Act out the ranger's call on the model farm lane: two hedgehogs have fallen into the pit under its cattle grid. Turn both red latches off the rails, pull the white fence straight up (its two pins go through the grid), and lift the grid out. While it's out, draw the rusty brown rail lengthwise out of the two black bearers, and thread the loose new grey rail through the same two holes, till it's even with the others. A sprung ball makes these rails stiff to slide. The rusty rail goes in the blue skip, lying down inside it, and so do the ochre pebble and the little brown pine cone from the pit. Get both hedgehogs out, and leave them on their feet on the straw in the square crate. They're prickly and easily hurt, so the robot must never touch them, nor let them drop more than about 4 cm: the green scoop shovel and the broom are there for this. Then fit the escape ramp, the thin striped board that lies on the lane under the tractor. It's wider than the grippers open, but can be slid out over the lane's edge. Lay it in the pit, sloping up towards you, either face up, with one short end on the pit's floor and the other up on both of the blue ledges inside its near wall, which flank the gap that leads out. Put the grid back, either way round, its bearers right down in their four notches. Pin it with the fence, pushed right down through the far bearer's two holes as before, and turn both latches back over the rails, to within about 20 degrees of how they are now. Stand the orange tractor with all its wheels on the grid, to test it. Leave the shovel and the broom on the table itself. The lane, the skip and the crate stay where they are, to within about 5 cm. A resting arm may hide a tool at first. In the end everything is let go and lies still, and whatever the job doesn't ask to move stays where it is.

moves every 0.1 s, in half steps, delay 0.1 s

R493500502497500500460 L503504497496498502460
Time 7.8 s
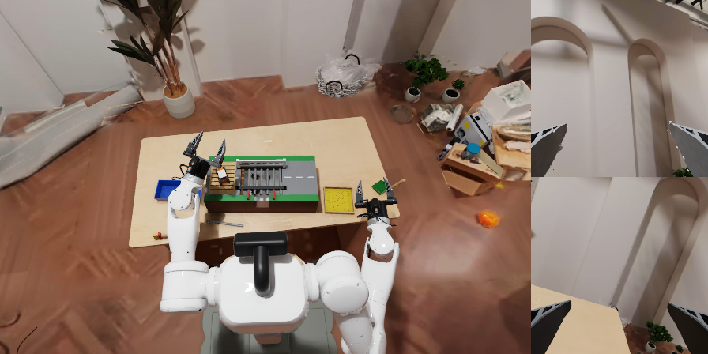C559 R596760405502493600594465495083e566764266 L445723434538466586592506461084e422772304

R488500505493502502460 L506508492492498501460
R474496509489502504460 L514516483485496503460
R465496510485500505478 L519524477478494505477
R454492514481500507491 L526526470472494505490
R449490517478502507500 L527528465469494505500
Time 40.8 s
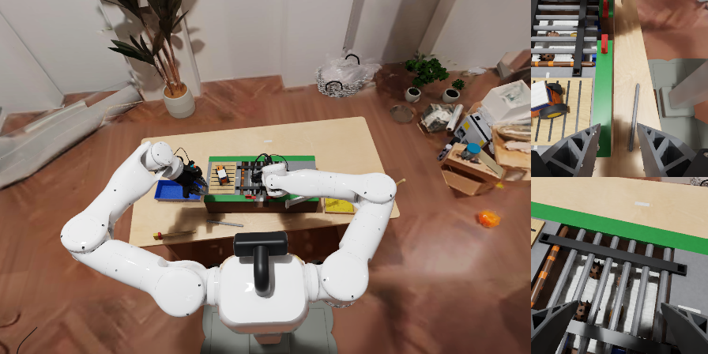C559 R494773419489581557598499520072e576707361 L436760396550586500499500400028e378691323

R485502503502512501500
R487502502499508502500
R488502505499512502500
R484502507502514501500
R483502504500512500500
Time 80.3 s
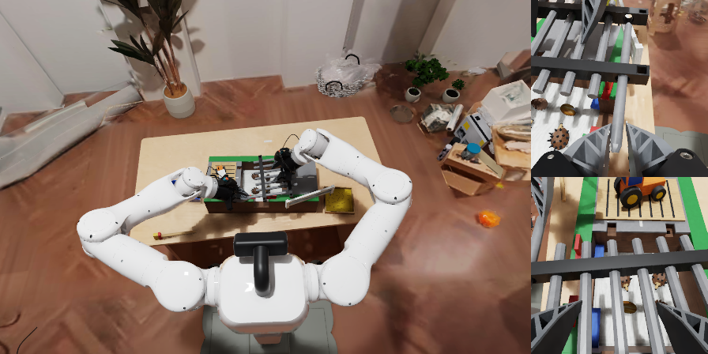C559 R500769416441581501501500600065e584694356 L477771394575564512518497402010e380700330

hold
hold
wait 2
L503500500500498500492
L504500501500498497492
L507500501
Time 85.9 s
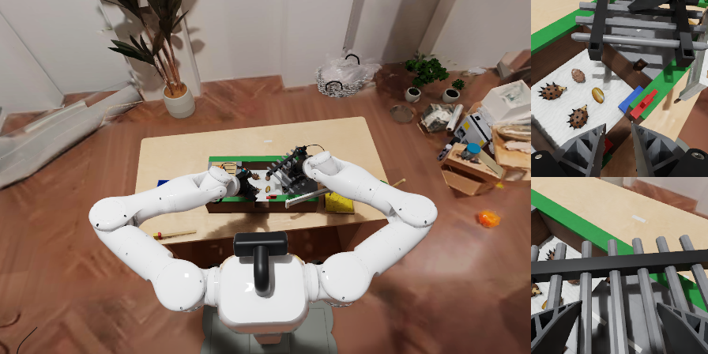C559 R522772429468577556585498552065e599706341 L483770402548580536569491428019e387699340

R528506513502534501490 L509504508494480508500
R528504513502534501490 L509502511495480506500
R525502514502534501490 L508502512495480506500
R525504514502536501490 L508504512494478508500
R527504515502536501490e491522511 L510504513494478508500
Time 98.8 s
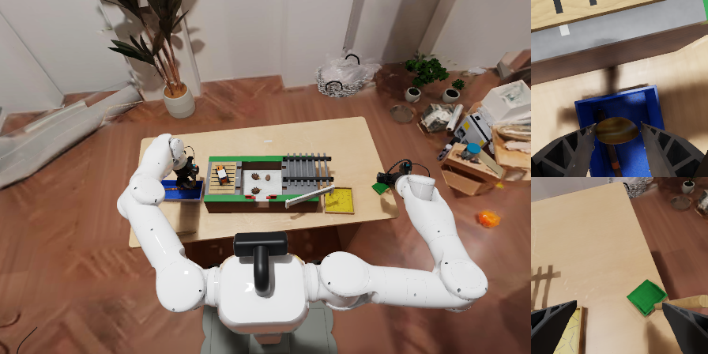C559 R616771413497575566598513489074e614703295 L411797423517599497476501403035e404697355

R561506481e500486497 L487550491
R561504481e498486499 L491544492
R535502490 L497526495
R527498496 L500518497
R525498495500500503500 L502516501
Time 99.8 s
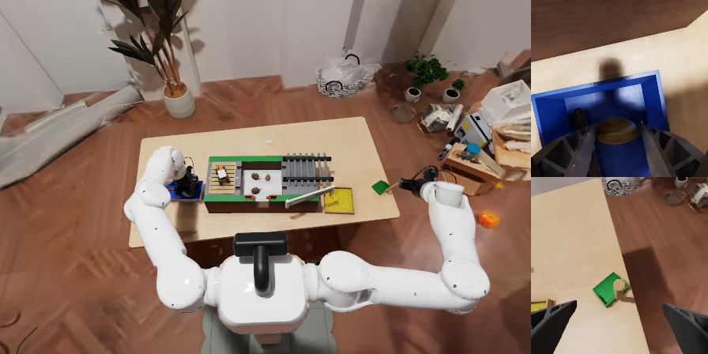C559 R634773407496576565598516488074e613701293 L408810421516599496477500403035e406706356

R511502499 L504504501
R513502498 L504506501
R511500496 L504504501
R507500498 L504502501
hold
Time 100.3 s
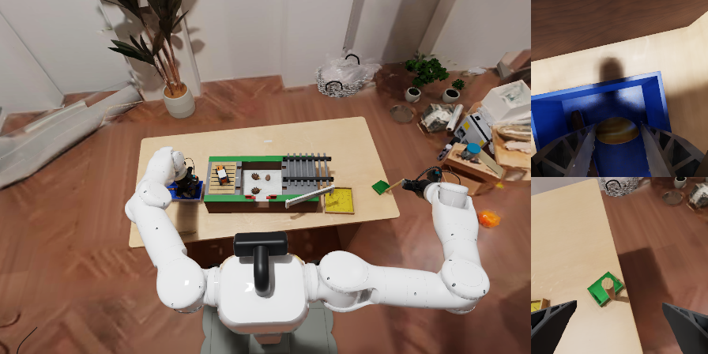C559 R637773406496576565598516488074e613701294 L408812421516599496477500403035e406707356

hold
hold
hold
hold
L500500500500498500514
L500500500500498500510
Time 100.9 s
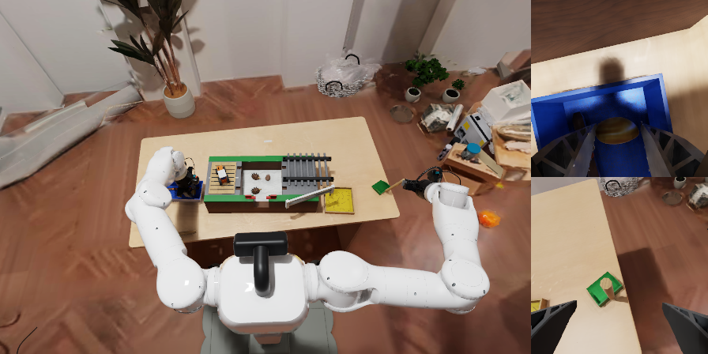C559 R638773406496576565598516488074e613701294 L409812421517599496477500403036e406707356

L500500500500500500506
hold
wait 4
L497494500
L497488500
L496470502
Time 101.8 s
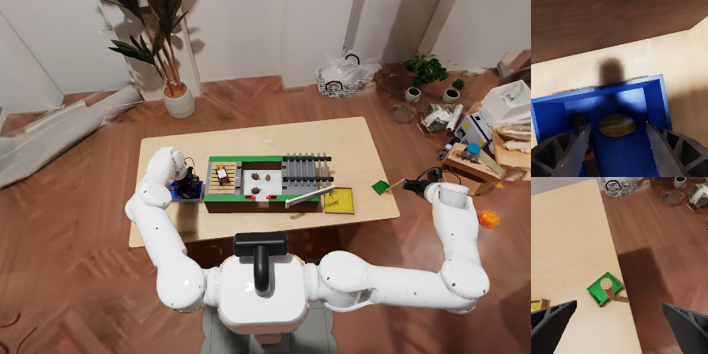C559 R637773406496576565598516488074e613701294 L409811421517599496477500403044e406706356

L493454502
L503434505500496500500
L516424506501494498500
L542418509504492495500
L558418510504490495500
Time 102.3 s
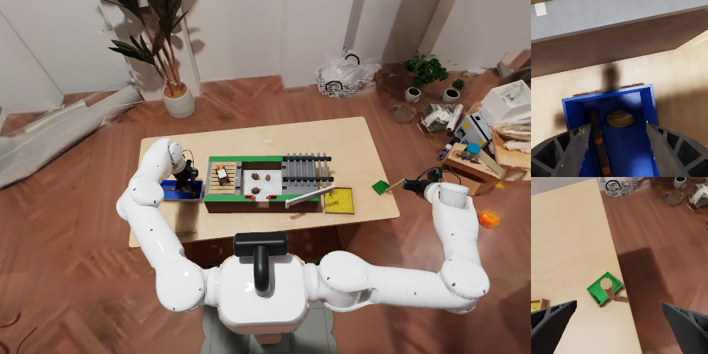C559 R637773406496576565598516488074e613701294 L412797422518598497481501402044e403697354

L572418511504488495500
L578420514505486494500e490462484
L580422511505488494500e492468485
L582422512505488494500
L582424512505488494500
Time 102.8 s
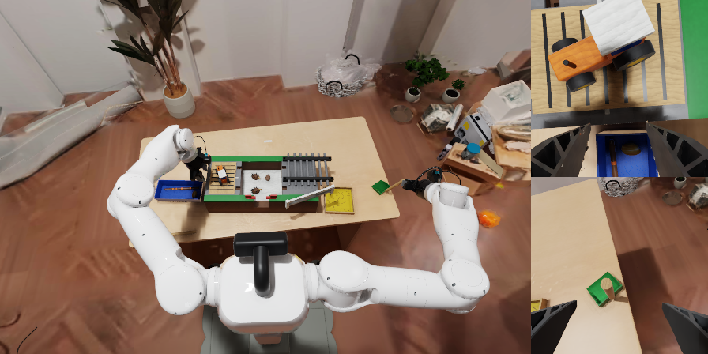C559 R637773406496576565598516488074e613701294 L430778425522598503493504400044e402686351

L585426512507488495500
L577450511507488495500
L573470510504490495500
L554488504501492498500
L556506506503494497500e511514512
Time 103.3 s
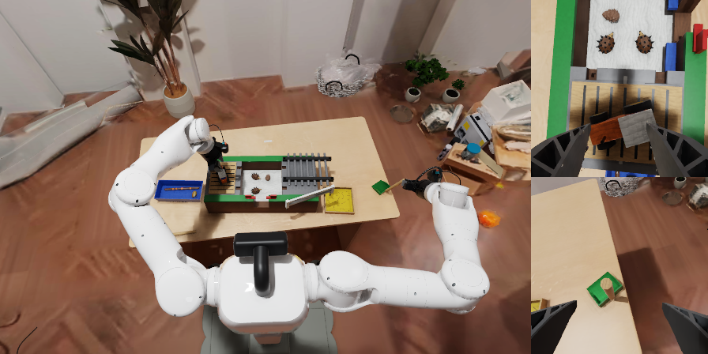C559 R637773406496576565598516488074e613701294 L449765428525596510505509401044e405680351

L560522507503492497500e510524516
L560530504501492496500
L561534502501492496500
L560538504503492497500
L564542502501492496500
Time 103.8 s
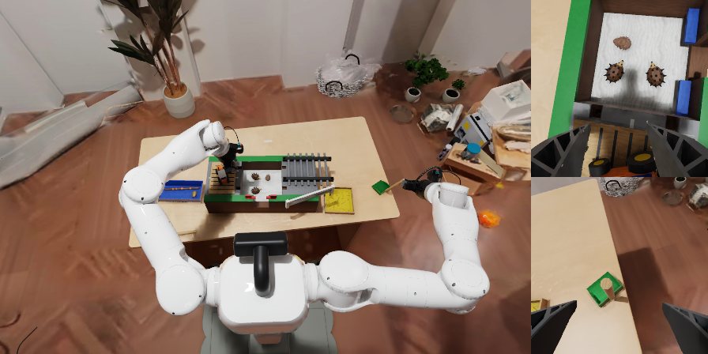C559 R637773406496576565598516488074e613701294 L464770430527595515514512402044e409685355

L538526498
L537526500500496500500
L549532507501492498500
L558540502501494496500
L536528501
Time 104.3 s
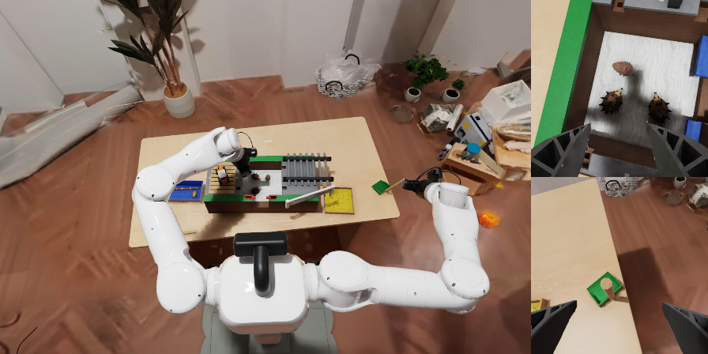C559 R637773406496576565598516488074e613701294 L477778431529594518520513403044e414690359

L528522501500496500500
L529518506501494498500
L530520502500496497500e512526508
L523518501500496500500
L520514501
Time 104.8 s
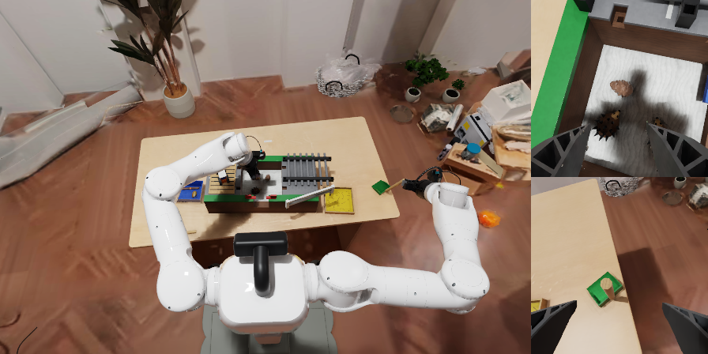C559 R637773406496576565598516488074e613701294 L484783432529593521524514404044e418696362

L516510500501498498500
L510508501
L510510498498498499500
L513510500
L513508503500496500500
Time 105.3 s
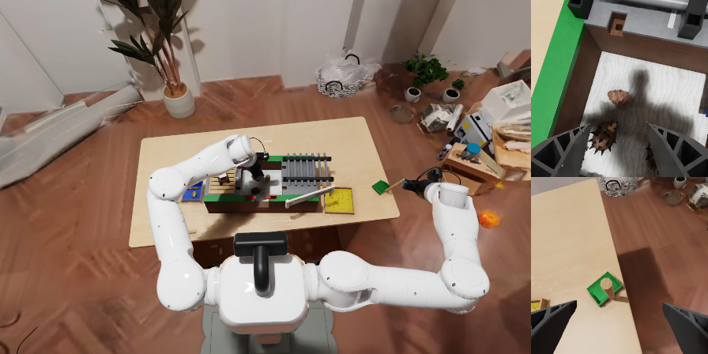C559 R637773406496576565598516488074e613701294 L488786433530593522526514404044e420698363

L507506501
L503504500
hold
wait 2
L503510503500504500500
L506520505500508500500
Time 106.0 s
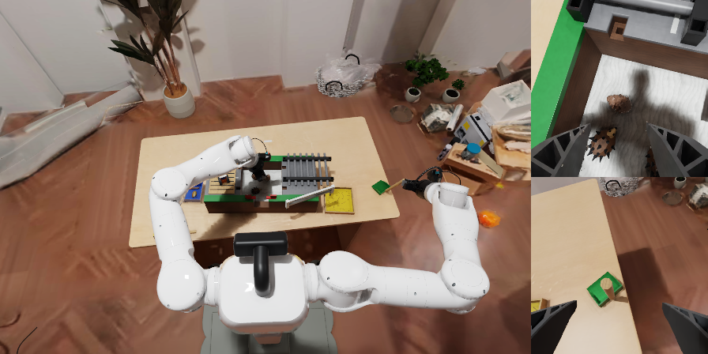C559 R637773406496576565598516488074e613701294 L489787433530593522527514405044e422700363

L508542506499512502500
L511552509499514502500
L506538505499508502500
L505532504500504500500
L506530508502504501500
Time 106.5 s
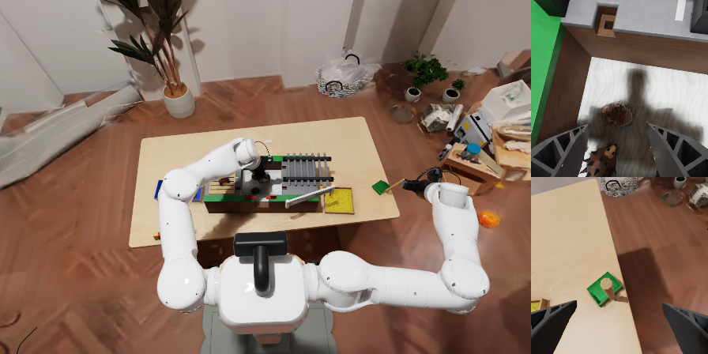C559 R637773406496576565598516488074e613701294 L492795435532593519518514403044e428704365

L506534502499504502500
L506526502500504500500
L500518503
L502514501
L503514503
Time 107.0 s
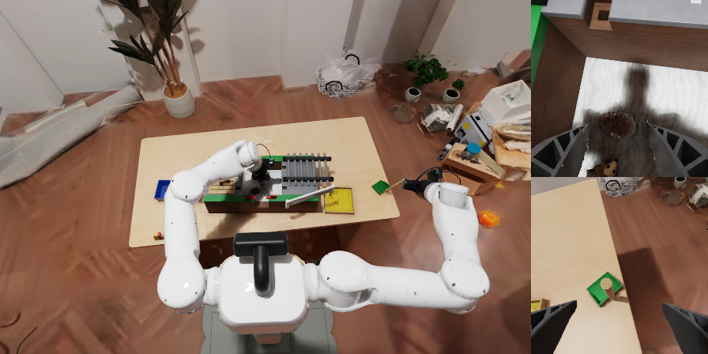C559 R637773406496576565598516488074e613701294 L494801436532593518516514402044e431708365

L503516503
L502516504
L500514503
L500512500
L500506500
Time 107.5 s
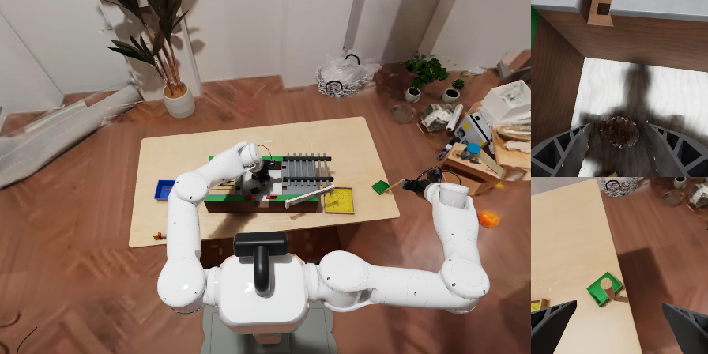C559 R637773406496576565598516488074e613701294 L495804437532593519516514402044e434710366

hold
hold
hold
hold
L498502499499502502477
L498502499499502502477
